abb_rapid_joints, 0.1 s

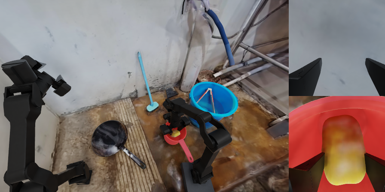R joints 22 102 70 -72 0 1, 234 -212 50, -23 -10 -97, 38 -93 1, 50. L joints 15 70 93 -36 0 -119, 351 403 455, 94 25 -23, 6 52 85, 63. Camera -95 -11 796, 65 -1 -76, -1 -100 0
T_ROB_R: MoveAbsJ [22.5,102.5,69.5,-71.5,0.1,0.5], vmax, fine, tool0;
T_ROB_R: g_MoveTo 49.9;
T_ROB_L: MoveAbsJ [14.8,69.7,92.8,-36.3,-0.1,-119.2], vmax, fine, tool0;
T_ROB_L: g_MoveTo 63.3;

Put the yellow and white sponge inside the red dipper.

T_ROB_R: MoveAbsJ [22.4,103.2,69.6,-71.4,0.0,0.5], vmax, fine, tool0;
T_ROB_R: g_MoveTo 43.9;
T_ROB_L: g_MoveTo 64.6;
